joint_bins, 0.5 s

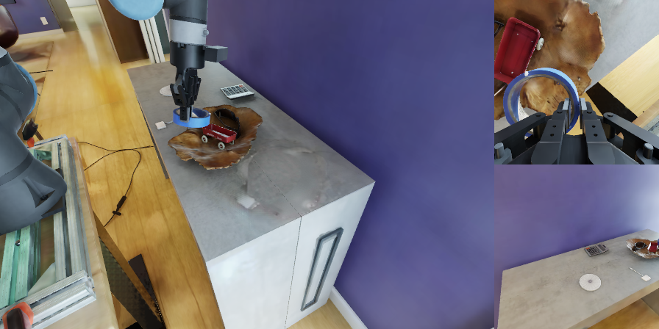R joints -192 -87 129 -117 -98 31, 364 22 151, -27 -9 -96, -64 -73 25, 11. Camera 212 -521 446, 38 66 -65, 85 -53 -4

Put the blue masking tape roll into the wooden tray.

126 129 130 125 128 126 1
